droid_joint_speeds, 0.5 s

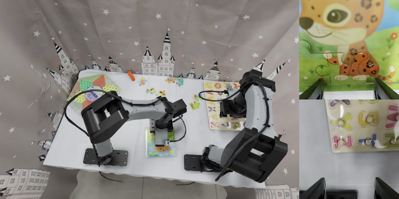R joints -22 75 62 -76 0 -22, 190 -306 135, 0 0 -100, 0 -100 0, 54. L joints -60 100 58 -49 0 115, 145 -15 22, -1 1 -100, -10 100 1, 55. Camera -120 20 827, 47 3 -88, 6 -100 0

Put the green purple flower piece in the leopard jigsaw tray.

[0.00, 0.00, 0.00, 0.00, 0.00, 0.00, 0.44, 0.13, -0.07, 0.23, -0.30, 0.01, -0.55, 0.45]
